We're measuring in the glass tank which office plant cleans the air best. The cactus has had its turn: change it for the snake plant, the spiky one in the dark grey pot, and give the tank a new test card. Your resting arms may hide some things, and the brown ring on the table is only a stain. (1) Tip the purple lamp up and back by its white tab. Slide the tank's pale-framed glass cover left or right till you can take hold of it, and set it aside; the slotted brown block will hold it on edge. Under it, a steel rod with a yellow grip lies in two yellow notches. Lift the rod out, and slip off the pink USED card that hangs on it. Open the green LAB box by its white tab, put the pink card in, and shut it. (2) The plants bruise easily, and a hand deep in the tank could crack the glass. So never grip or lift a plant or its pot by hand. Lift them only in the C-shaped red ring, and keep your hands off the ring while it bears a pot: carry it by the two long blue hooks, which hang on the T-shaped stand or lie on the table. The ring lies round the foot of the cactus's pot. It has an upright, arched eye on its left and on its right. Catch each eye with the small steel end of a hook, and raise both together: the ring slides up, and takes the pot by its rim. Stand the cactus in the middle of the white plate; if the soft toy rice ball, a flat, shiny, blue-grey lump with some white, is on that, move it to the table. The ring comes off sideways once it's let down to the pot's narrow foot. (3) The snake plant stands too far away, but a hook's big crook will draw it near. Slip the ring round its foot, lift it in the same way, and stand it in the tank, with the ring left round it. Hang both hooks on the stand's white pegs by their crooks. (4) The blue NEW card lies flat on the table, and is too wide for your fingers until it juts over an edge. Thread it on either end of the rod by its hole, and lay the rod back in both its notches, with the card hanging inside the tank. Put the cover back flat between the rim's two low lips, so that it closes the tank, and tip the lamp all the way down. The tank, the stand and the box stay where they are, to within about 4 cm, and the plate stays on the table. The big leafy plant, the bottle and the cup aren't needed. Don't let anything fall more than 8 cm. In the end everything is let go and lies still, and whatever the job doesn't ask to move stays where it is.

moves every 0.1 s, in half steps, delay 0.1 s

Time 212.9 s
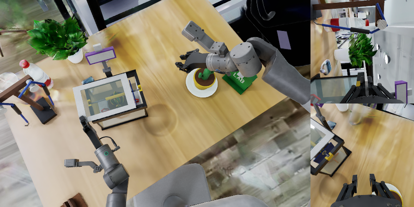C572 R521677351440570539555500584026e627628280 L428707306442500582500400500006e468694171

L500500500500500500513
hold
hold
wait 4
L488498499502514501500
L476498497502528501500
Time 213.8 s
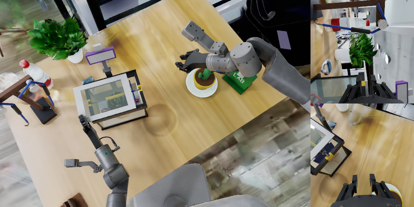C572 R521677351440570539555500584026e627628280 L428707306444500583499400500020e466693171

L463498491499532504500
L465498492499532504500
L465498492499532504500
L465502492497532503500
L476496497498532501500
